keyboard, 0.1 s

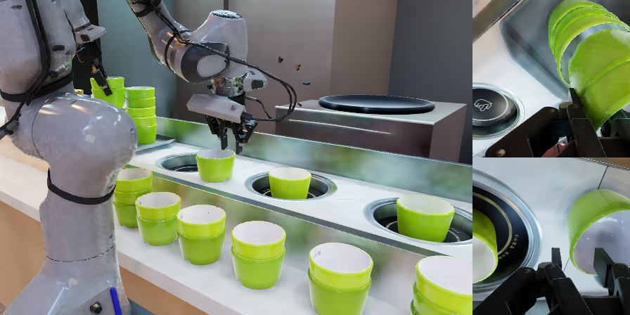R -12 247 1004, 2 93 37, -89 -15 44, 40. L -429 133 1324, 29 92 25, -24 -18 95, 17. Camera 345, 0 27 96, 100 0 0

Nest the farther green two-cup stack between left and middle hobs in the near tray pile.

R> f3 w1 x1 L> f4 x17
